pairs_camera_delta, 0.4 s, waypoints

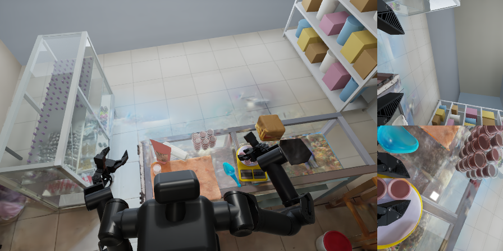R 324 176 1393, -30 15 94, 78 -53 34, 43. L -406 131 1346, 20 -64 74, 98 17 -12, 103. Camera 1328, -1 -55 -84

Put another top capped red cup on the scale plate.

R: position x=+0 y=-2 z=-3 rotation rx=+0.0 ry=+0.2 rz=+0.1 grip=+33
